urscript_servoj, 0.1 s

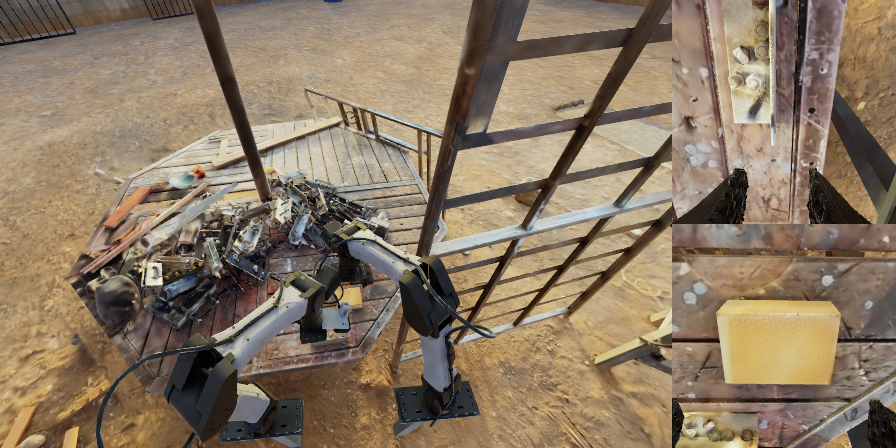R joints 33 113 94 -71 0 29, 313 -28 104, 0 0 -100, 5 -100 0, 92. L joints -40 81 59 -68 2 47, 172 81 109, -2 -2 -100, -100 -5 2, 32. Camera -121 32 884, 67 -4 -74, -8 -100 -2
servoj([0.5691, 1.9709, 1.6421, -1.2434, -0.0006, 0.5121]) # right
rq_move(4) # right
servoj([-0.6899, 1.4057, 1.0331, -1.1937, 0.0303, 0.8167]) # left
rq_move(168) # left

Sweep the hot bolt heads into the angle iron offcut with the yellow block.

servoj([0.5734, 1.9610, 1.6410, -1.2494, 0.0111, 0.5174]) # right
rq_move(0) # right
servoj([-0.6948, 1.4012, 1.0418, -1.2103, -0.0063, 0.8038]) # left
rq_move(165) # left
